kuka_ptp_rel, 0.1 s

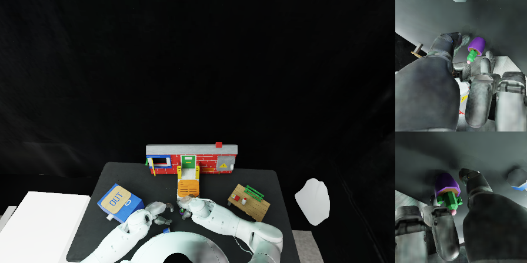R joints 56 -29 9 93 -116 22 -25, 400 25 19, -4 11 -99, -96 -28 1, 48, tips -57 -63 201, -54 -121 201, -26 -72 102, -8 -80 92, 10 -88 83. L joints 9 -46 56 113 -119 13 -14, 357 92 61, -1 -51 -86, 100 2 -3, 46, tips -48 70 195, -48 125 195, -23 77 100, -6 82 91, 13 89 80. Camera -47 -36 1183, 68 -1 -73, 2 -100 3

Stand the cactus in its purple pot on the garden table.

R: GRIP(46.9)
L: GRIP(47.9)
